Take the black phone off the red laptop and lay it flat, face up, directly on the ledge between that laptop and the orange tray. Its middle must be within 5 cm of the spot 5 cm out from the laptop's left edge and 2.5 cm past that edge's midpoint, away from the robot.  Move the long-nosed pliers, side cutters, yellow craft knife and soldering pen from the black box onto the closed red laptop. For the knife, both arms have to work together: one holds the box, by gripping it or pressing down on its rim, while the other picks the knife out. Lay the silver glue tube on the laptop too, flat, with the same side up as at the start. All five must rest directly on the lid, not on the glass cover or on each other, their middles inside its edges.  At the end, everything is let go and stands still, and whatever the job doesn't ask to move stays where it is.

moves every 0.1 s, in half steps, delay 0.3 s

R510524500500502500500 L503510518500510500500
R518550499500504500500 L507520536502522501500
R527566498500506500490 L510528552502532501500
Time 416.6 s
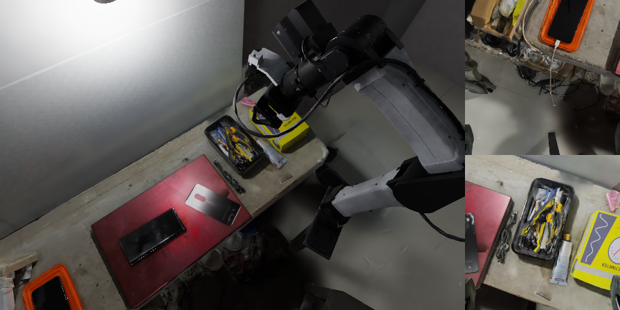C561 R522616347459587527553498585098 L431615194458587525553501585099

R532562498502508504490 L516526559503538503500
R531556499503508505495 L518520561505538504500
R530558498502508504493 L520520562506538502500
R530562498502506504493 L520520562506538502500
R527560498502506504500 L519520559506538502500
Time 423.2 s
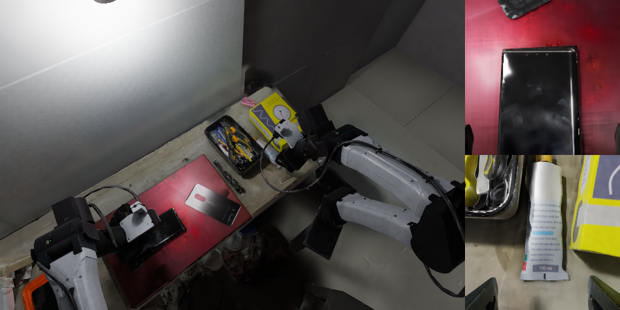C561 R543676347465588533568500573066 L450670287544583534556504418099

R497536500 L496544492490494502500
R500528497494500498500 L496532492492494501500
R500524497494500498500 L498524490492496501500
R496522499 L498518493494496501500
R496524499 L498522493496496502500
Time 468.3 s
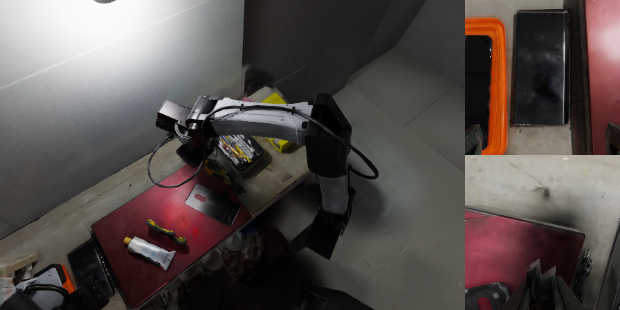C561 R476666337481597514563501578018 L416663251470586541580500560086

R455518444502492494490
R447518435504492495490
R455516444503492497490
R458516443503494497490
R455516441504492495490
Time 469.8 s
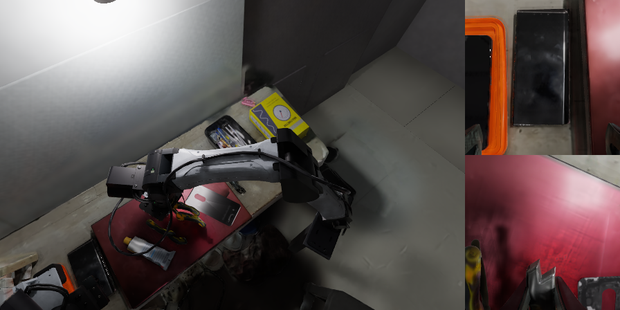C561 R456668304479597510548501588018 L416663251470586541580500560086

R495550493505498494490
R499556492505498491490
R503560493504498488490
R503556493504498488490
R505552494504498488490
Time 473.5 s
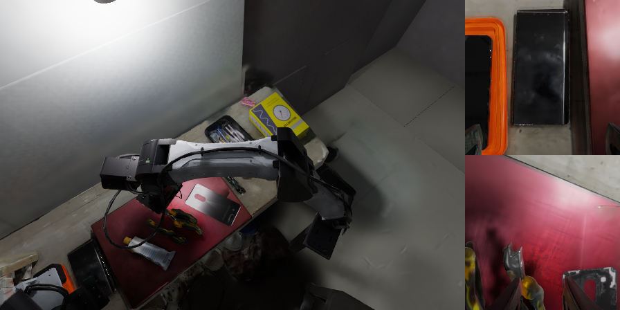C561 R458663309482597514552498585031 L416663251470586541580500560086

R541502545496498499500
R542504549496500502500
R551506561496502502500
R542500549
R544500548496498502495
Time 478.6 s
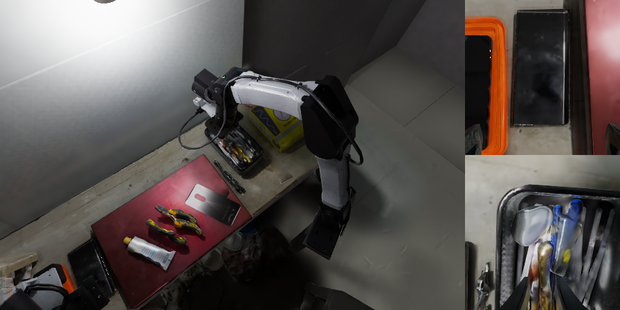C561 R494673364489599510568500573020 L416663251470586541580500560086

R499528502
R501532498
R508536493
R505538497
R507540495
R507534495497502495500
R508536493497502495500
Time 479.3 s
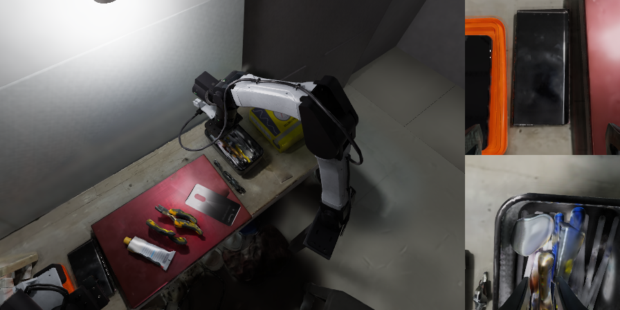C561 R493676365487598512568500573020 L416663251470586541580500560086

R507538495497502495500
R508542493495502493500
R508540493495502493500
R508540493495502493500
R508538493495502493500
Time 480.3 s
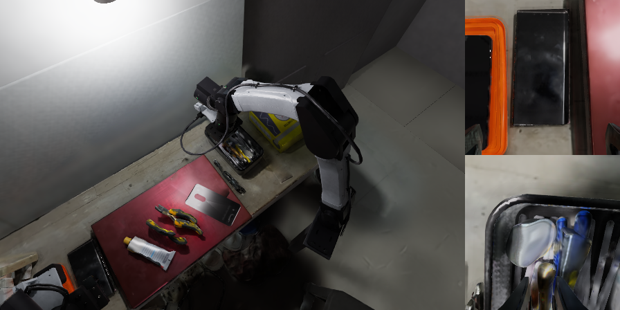C561 R493680365485598513568500573020 L416663251470586541580500560086

R505524494495502493500
R504514495
R501506498
R501504498
R501504498
R501504498500500500480
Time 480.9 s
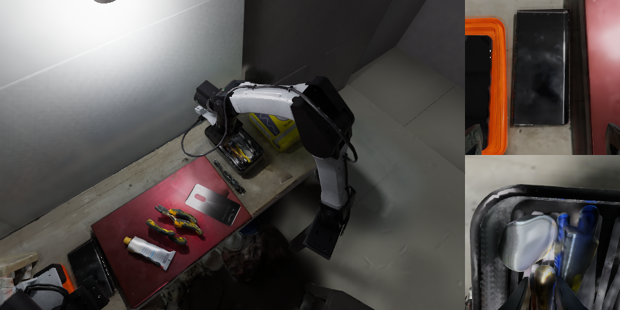C561 R494683364488599511568500573020 L416663251470586541580500560086

R501504498500498500480
R501500498500498500487
R501500498500498500487
R500500500500498500487
R500480500
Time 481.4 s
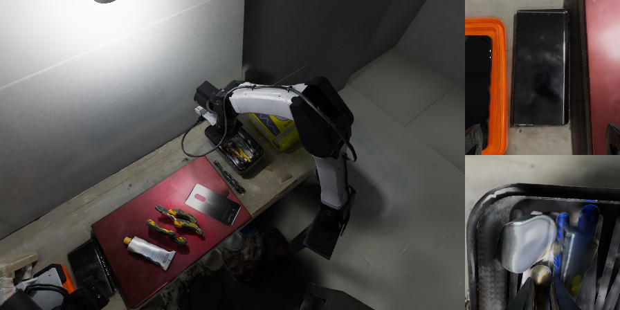C561 R494684364489599511569500573014 L416663251470586541580500560086

R500462500
R496438502
R487414510505498507490
R475404518510498513490
R474402520512498514490
R476418517512498514490
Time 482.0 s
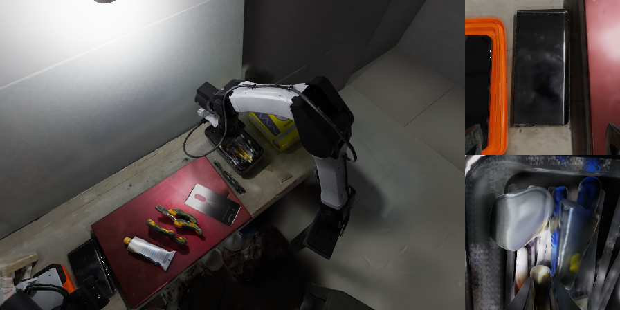C561 R497683362494600506569499573014 L416663251470586541580500560086

R478430518512498514490
R480440515512500514490
R480442515512500514490
R480442515510500513490
R482442516510500513490
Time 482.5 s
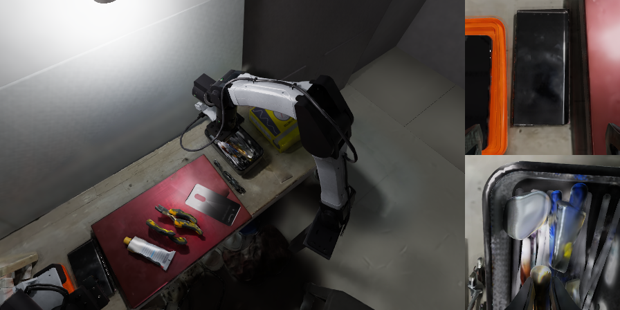C561 R496677362495600506569499573014 L416663251470586541580500560086

R484448513510500513490
R489464507508498509490
R495482503
hold
hold
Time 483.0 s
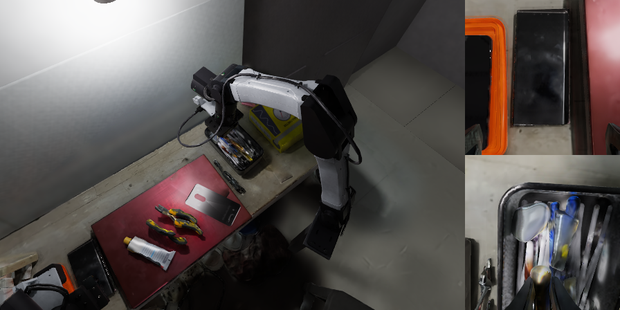C561 R495671364490599510569500573014 L416663251470586541580500560086

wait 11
R482504481
R464504461
R447506445
R437508434
R444514439497504497490
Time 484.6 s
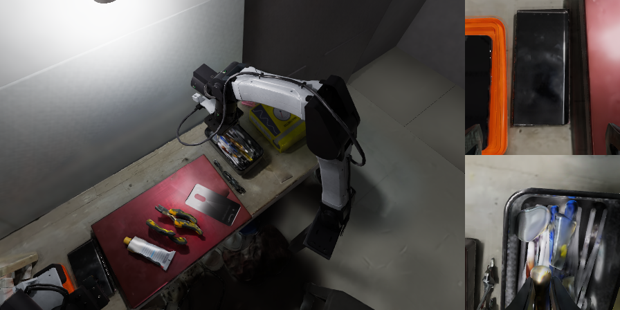C561 R493669363489599511568500573014 L416663251470586541580500560086

R449524439495506493490
R452528438493508492490
R454528440495508493490
R470524461497508495490
R481532469498508493490
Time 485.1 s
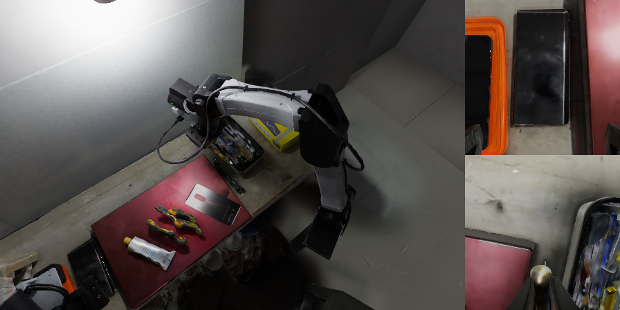C561 R480667351485598512565500576014 L416663251470586541580500560086

R484538475496508492490
R483544473496506492490
R481542472496506492490
R488542480498506493490
R490540490498506496490
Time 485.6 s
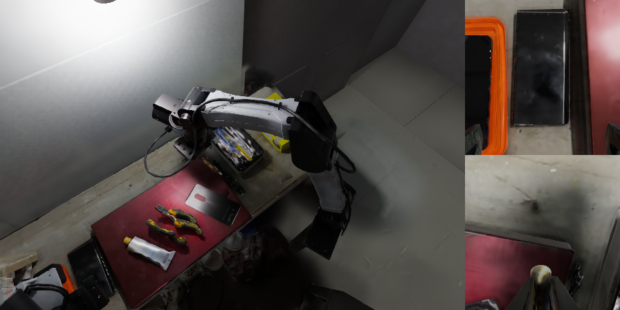C561 R474669343486598512565501576014 L416663251470586541580500560086

R497542495498506496490
R503546493498504493490
R509554489496504489490
R513562487496504486490
R517562485496504486490
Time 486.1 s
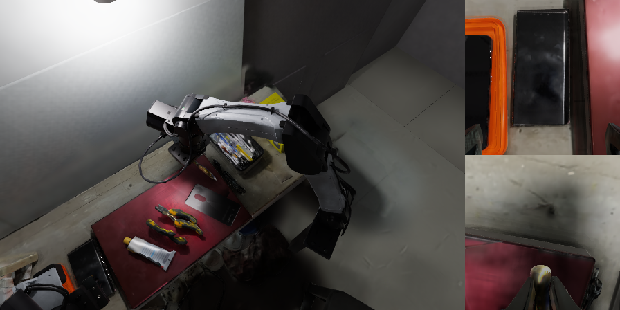C561 R470671341484598512566502575014 L416663251470586541580500560086

R518556487496504486490
R520550488496504486490
R520548488496504486490
R520548488494502488490
R520546488494502488490
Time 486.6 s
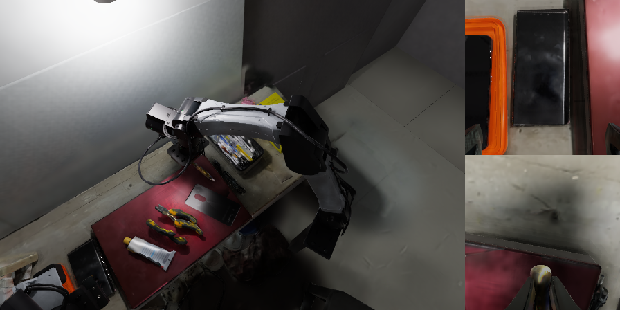C561 R469672341483598513566502575014 L416663251470586541580500560086

R516538490496502489490
R508524493498502493490
R504510495
hold
hold
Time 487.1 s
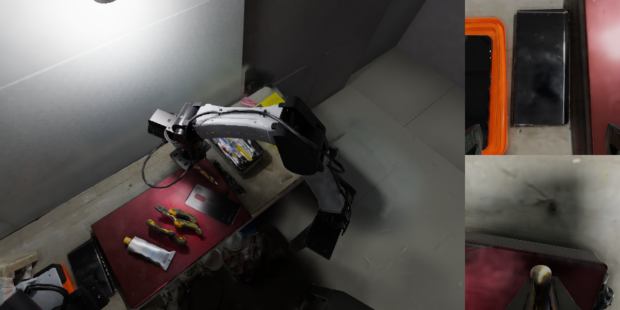C561 R471678340488599511567500575014 L416663251470586541580500560086

hold
hold
R500498500500500500514
R500498500500500500514
R500498500500500500512
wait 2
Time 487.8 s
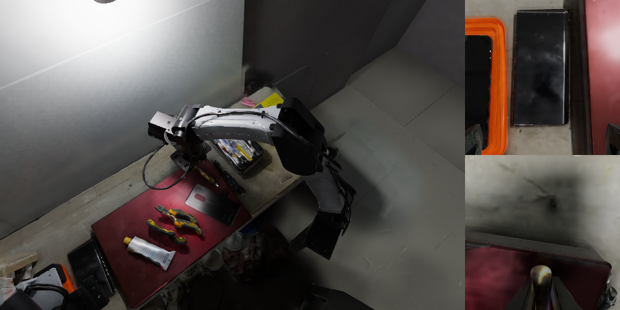C561 R471678340489599511567499574020 L416663251470586541580500560086

hold
R500478500 L527496511506506502493
R500456500 L554494525510512503493
R495454503 L555494518509510502500
R480440509502500510500 L568482527513514503490
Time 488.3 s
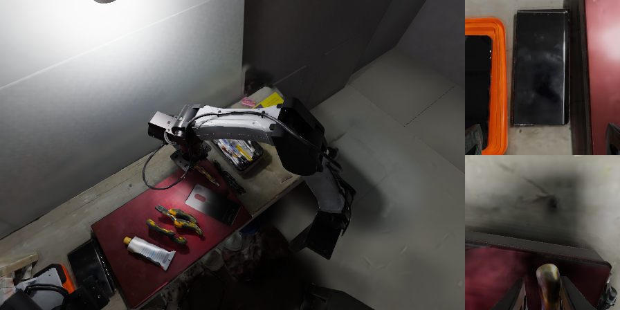C561 R471678340489599511567499574026 L416663251470586541580500560084

R482436506502500510500 L573474533517514504490
R482428506502500510500 L588476537519518502495
R484442507502500510500 L570480528516514500500
R499446514502502510500 L570482525516514500490
R519450521501502508500 L576482527517514501490
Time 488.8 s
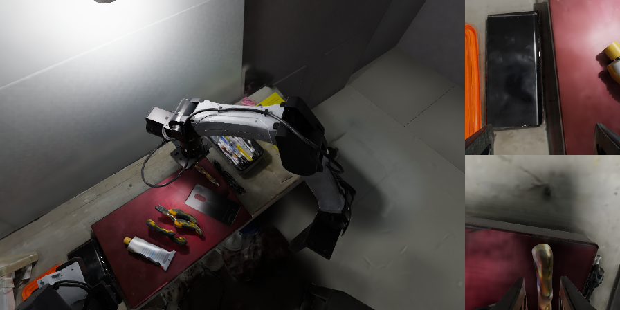C561 R473673339493599510567497574026 L426663256470583548585500553070

R533442526502504510500 L592482535517518501495
R528440525502502510500 L572482525514514498500
R543456527502502510500 L571484524514514498489
R556480527502502507500 L574484526517514501489
R568494534501502506500 L592482533519518502495
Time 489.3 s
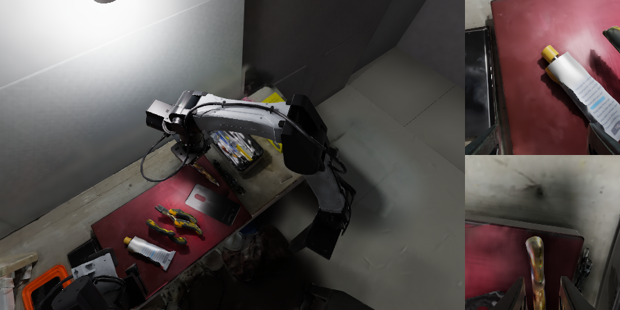C561 R475668341493599510568498573026 L440661262474577558590498543060

R550486527502500507500 L571486521513514500500
R547484528502500510500 L566486520513512500490
R551486529502500510500 L571486524514512501490
R565492534501500508500 L587484529516516503495
R547488528501500508500 L563486517512512502500
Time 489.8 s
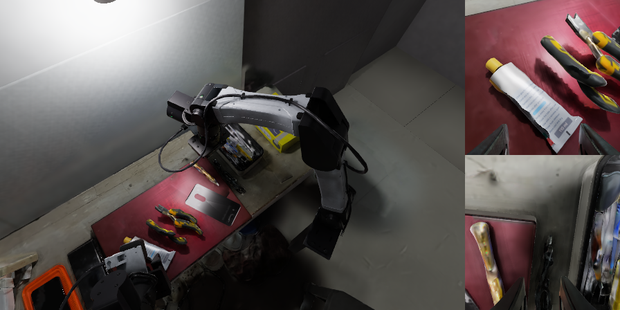C561 R486669346494599511571497570026 L453660269479571567594496533047

R544488522501498508495 L559486516512510502490
R545492524502498510495 L565486521513510503490
R557494528501500508500 L584484526515514504495
R544488522501500508500 L563488514512510502500
R532486518501498508500 L557492515512510502490
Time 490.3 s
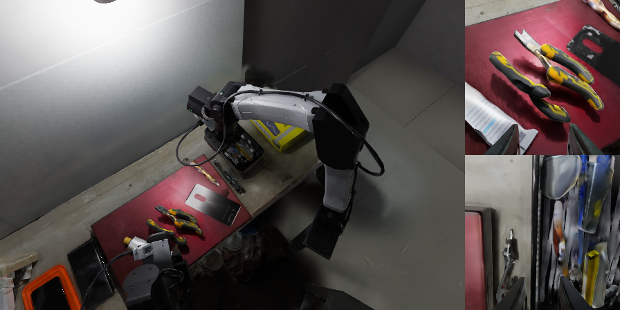C561 R497673351494599511574497568024 L467658275486565575597495523033

R524486514502496510500 L562490519513510503490
R530488517502498510500 L580492525515514504495
R521486512502496510500 L560502515507510503500
R509480508502496510500 L553514520505510504489
R499478504502496510500 L557518531506512502489
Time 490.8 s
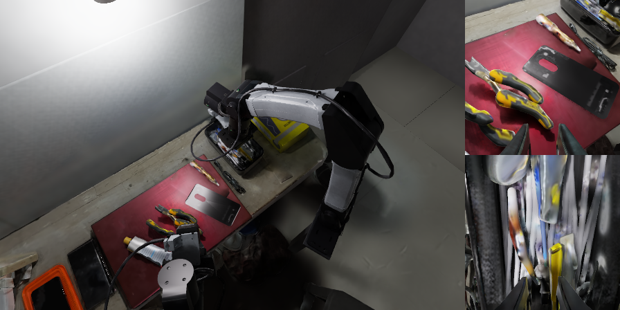C561 R506675356494599511575497566022 L481655282493555583599496512021

R497478503502496510500 L573520540509516505495
R497478503501496508500 L554514528505512504500
R497478503501496508500 L546508539505510504500
R497480503501498508500 L542498557509510505500
R499488502 L552494575512512504500
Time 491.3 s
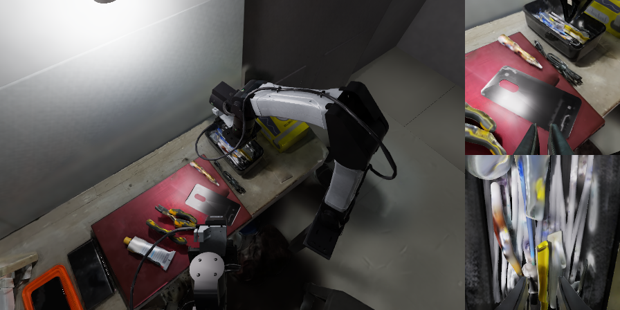C561 R508676356494599512575497566022 L494655288500549587600497501010

R497494500 L542492557509508505500
R500500500 L532494559507504503500
L526496573507502503500
L527500588506500502500
L523500564
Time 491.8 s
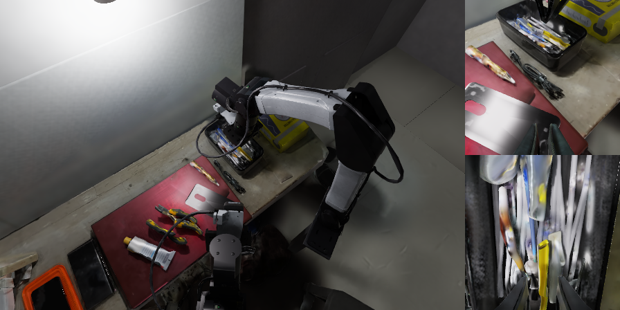C561 R508673357490599512574500567022 L502658298505547588600498495010

L518502563
L515504571
L514512585
L512514561
L514512560
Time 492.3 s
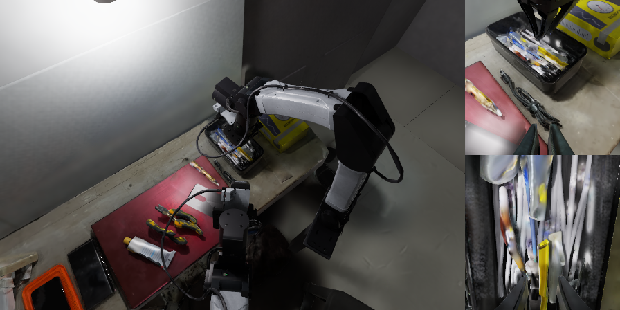C561 R508673357490599512574500567022 L505659312505544590600499495010

L514506562
L514506565
L513512554
L513510541
L512506536
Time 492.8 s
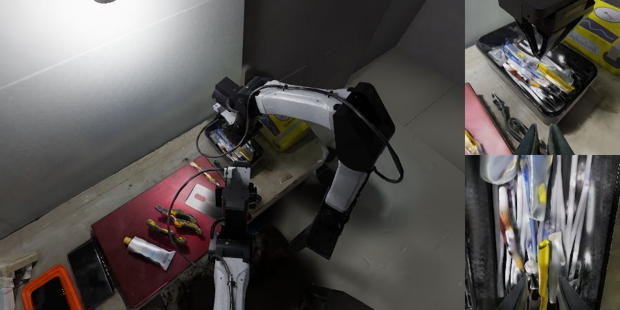C561 R508673357490599512574500567022 L506662326505544590600499495010

L513502531
L512504527
L511506524
L512508523
L512506523
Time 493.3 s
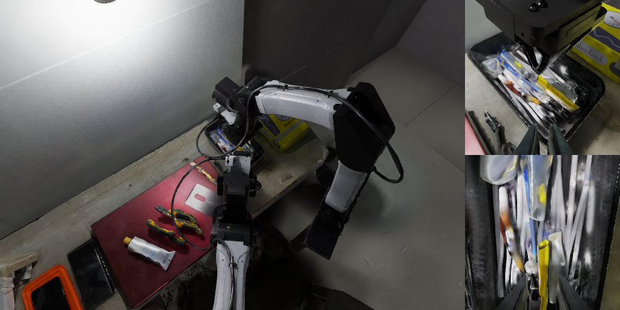C561 R508673357490599512574500567022 L507664334505544590600499495010

L511506522
L512504517
L511504512
L512504507
L511504506
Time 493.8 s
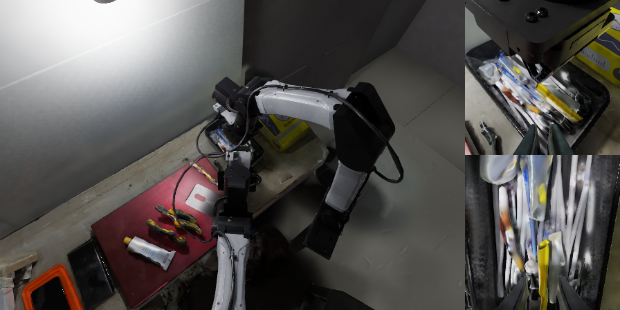C561 R508673357490599512574500567022 L507665337505544590600499495010

L511504506
L510504503
L506502502
hold
hold
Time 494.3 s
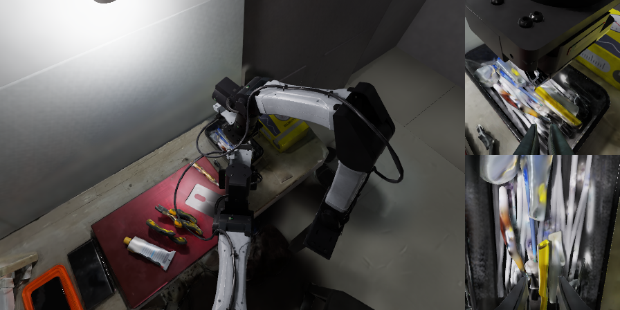C561 R508673357490599512574500567022 L508665338505544590600499495010

hold
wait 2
R504516498500502500500 L501522498
R509534495500506500500 L503540497
R511542493 L504556495499502502500
R508538493 L505568491
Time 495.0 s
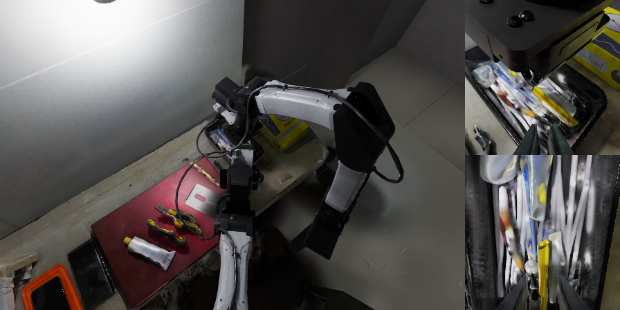C561 R508673357490599512574500567022 L509665339505544590600500495010

R504524498 L504562485493502502500
R503526497 L504556485494502501500
R501528498 L506548487
R503530497 L504546488
R503526497497504497500 L504546485492502501500
